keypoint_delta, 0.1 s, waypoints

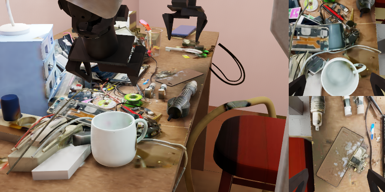R 118 308 1166, -10 92 -37, -95 2 32, 81. L -63 268 707, 12 85 51, 97 1 -25, 89. Camera 439, 0 40 92, 100 0 0

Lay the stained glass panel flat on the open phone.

R506543486499513519512516566 L500500501501498498501500500
